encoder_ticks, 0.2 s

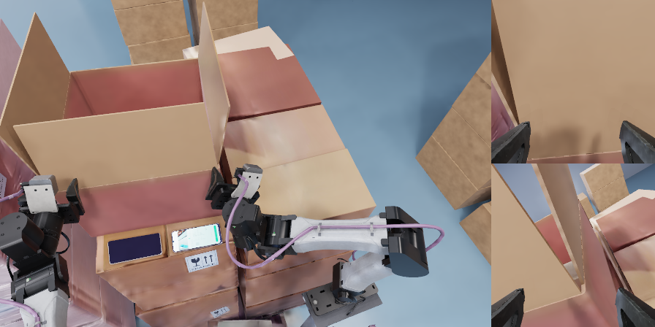R joints 61 77 55 12 64 38, 305 -71 344, 99 -6 -8, -9 -87 -48, 65. L joints 9 62 52 3 19 8, 381 314 376, 98 -18 -11, -19 -98 -9, 63. Camera -132 30 1024, 54 -19 -82, -32 -95 0
2739,2929,2670,2189,2779,2480,65,2148,2748,2640,2077,2263,2135,63

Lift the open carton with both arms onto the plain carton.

2740,2925,2664,2183,2786,2484,65,2057,2808,2749,2003,2142,2065,63
